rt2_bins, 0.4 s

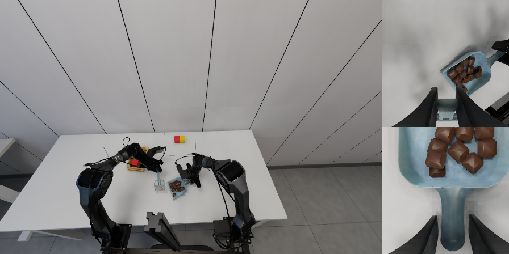R 266 -77 29, -9 21 -97, 92 40 1, 32. L 306 117 111, -12 -48 -87, -18 -85 49, 18. Camera -119 -59 967, 67 -3 -74, -4 -100 0

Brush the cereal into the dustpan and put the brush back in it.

0 128 128 128 128 128 128 255 125 123 117 147 160 173 255
